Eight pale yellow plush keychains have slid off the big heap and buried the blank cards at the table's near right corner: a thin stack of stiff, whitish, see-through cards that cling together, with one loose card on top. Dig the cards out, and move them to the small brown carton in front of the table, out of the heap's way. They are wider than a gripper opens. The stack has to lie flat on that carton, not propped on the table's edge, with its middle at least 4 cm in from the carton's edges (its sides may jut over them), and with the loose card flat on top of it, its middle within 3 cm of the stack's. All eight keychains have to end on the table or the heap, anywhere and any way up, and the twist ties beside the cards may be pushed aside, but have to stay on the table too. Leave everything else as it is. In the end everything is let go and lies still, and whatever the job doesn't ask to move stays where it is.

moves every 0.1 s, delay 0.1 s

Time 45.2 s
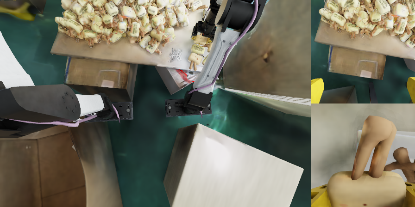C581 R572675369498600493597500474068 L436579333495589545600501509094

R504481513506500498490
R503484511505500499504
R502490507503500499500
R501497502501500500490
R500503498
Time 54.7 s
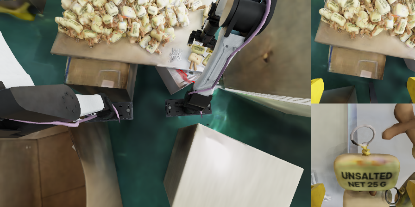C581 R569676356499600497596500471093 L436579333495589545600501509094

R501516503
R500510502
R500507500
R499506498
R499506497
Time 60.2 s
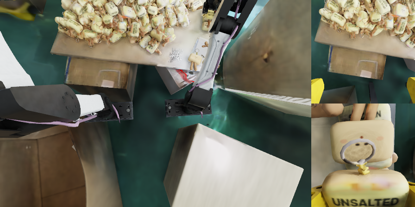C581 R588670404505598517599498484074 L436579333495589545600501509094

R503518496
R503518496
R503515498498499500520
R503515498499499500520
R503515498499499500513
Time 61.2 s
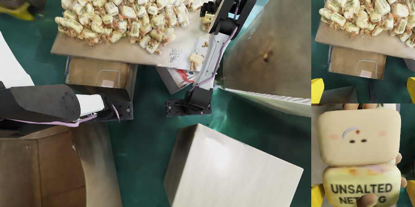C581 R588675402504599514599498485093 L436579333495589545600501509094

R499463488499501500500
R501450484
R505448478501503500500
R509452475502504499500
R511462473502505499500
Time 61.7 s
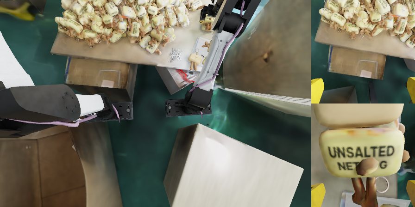C581 R587671393502600506599499484093 L436579333495589545600501509094

R510472470501505500500
R509476470500505500500
R509475471501505500500
R507473485503503499500
R507472487503503499500
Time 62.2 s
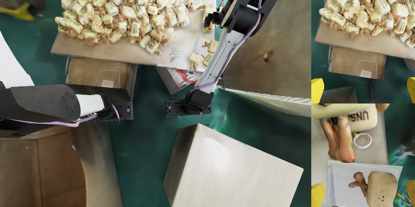C581 R590669377499600499597501478093 L436579333495589545600501509094

R506473489504502498500
R505475484502502499500
R505476489502502499500
R506477493503502498500
R504478494503501498500
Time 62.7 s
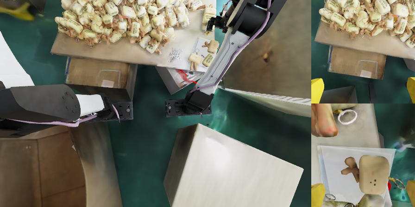C581 R592668370499600498597501474093 L436579333495589545600501509094

R502477492502501499500
R503477495503501499500
R504476496503501498500
R503477495503501498500
R503477495503501498500
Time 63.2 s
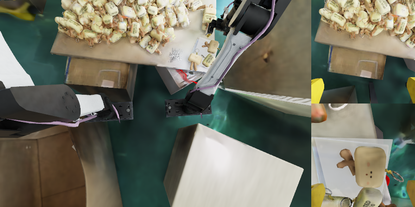C581 R592667366498600496596501473093 L436579333495589545600501509094

R503478496503501499500
R503478499503501499500
R503479502503501498500
R502479503503500498500
R501479503503500498500
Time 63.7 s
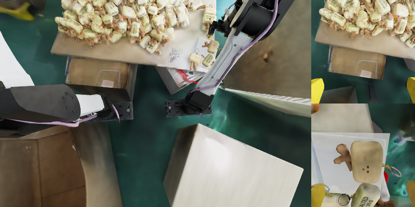C581 R593667364497600496596501472093 L436579333495589545600501509094

R501479503503500498500
R501479503503500498500
R500481503503500499500
R499488501
R498496498
R498502497
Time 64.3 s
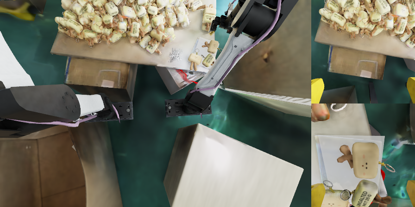C581 R593661366499600500596500472093 L436579333495589545600501509094

R498503498
R499503499
R500502500
R500502500
R500502500
R500502500
R500502500
R500502500
R500502500
R500502500
hold
R500514497
R499525495500499500500
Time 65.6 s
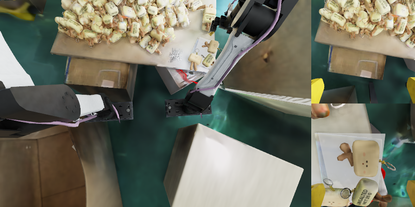C581 R593661365499600499596501472093 L436579333495589545600501509094

R499535494
R501540496500498500500
R503543500
R504544502
R504536502
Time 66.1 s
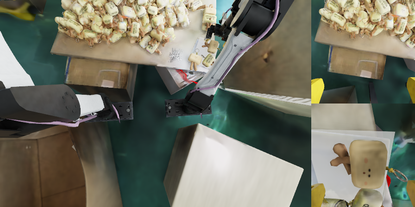C581 R592673362498600498596501473093 L436579333495589545600501509094

R504529502
R504519502
R504513502
R503510500
R502509498
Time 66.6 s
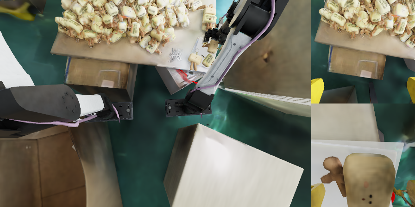C581 R592680363499600499596501474093 L436579333495589545600501509094

R501509497
R501509497
R500508496
R500505497
R500501499500500500460
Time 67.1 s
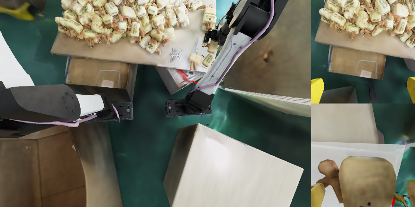C581 R593682363499600499596501474093 L436579333495589545600501509094

R501499501500500499460
R500499501500500500464
R500499501500500500484
R500499501500500500490
R500499501500500500492
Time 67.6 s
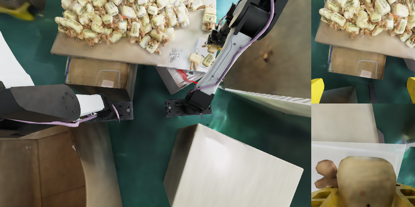C581 R593682363499600499596501474046 L436579333495589545600501509094

R500499501500500500493
R500499501500500500493
R500487501
R500474501
R500462501
R501451503
R503454507504500498490
R505462510505500497490
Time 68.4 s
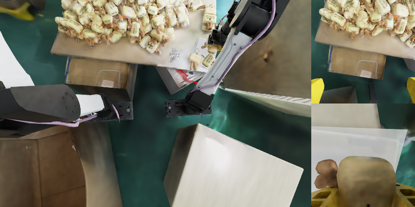C581 R591678360497600495596502474046 L436579333495589545600501509094

R504475508504500498490
R502482506
R502484506503500499490
R503484507503500498490
R504484508504500498490
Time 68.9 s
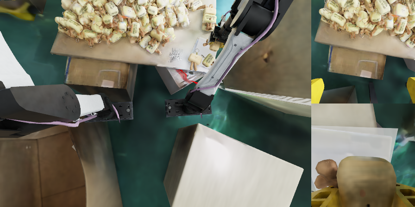C581 R592674361497600496596501474046 L436579333495589545600501509094

R503486507503500498490
R502491505
R500498502
R499502499
R499503498
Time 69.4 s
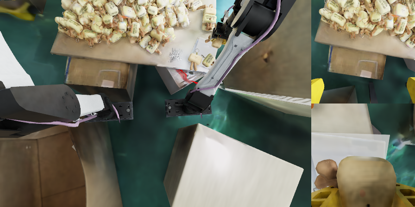C581 R593669363499600499596501474046 L436579333495589545600501509094

R499503498
R500503499
R499503499
R500503499
R500503499
R500503499
R499503499
R488503503500500500506
R476503507
R467503511500501500500
R460502512
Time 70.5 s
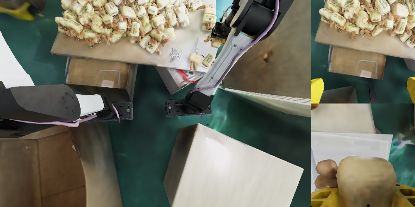C581 R590670364500600498597500474046 L436579333495589545600501509094

R461501513500503501500
R464500511500505501500
R466502511501505501500
R465503511501505501500
R465509511501505501500
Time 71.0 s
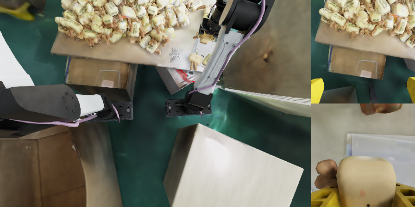C581 R575670370500600498597500474046 L436579333495589545600501509094

R466515511500505501500
R470524510500505501500
R473533509499504501500
R483533506499504501500
R491528504500503501500
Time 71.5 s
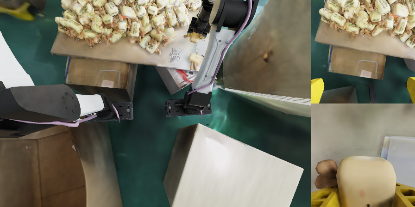C581 R563675373500600498596499473046 L436579333495589545600501509094

R497518504501503501500
R499512504
R499510502
R499510501
R498510499500501501540
